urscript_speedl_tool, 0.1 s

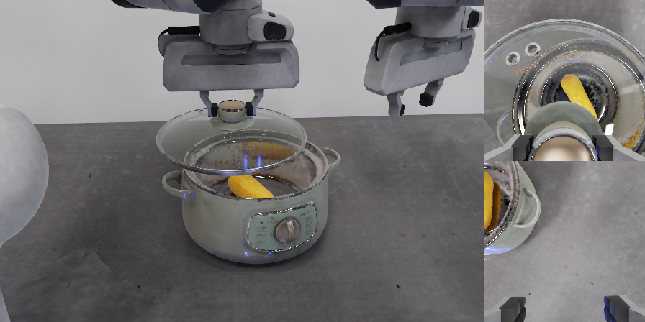R 261 270 683, -1 100 0, 82 1 57, 59. L -15 280 686, 0 100 0, 100 0 7, 46. Camera 506, 0 48 88, 100 0 0

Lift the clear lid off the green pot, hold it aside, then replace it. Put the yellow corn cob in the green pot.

speedl(in_tool([-0.053, 0.079, -0.029, 0.00, 0.00, 0.00]), a=5) # right
rq_move(58) # right
speedl(in_tool([-0.004, 0.090, 0.043, 0.00, 0.00, 0.00]), a=5) # left
rq_move(128) # left
